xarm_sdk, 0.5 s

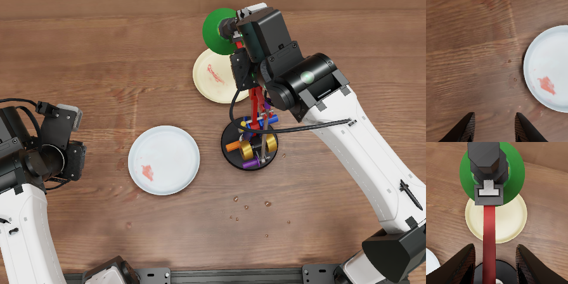R 420 -30 299, 65 17 -74, 28 -96 2, 32. L 268 326 213, 48 -8 -87, -22 -97 -4, 31. Camera 36 40 917, 32 1 -95, -2 -100 -1
right.set_servo_cartesian([419.6, -29.8, 298.8, 178.6, -42.3, 17.0])
right.set_gripper_position(291)
left.set_servo_cartesian([267.7, 325.9, 212.8, -177.7, -29.0, -14.0])
left.set_gripper_position(280)

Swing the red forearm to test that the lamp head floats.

right.set_servo_cartesian([414.3, -29.0, 319.8, 180.0, -45.0, 15.8])
right.set_gripper_position(293)
left.set_servo_cartesian([267.6, 325.8, 212.8, -177.8, -29.1, -14.0])
left.set_gripper_position(287)
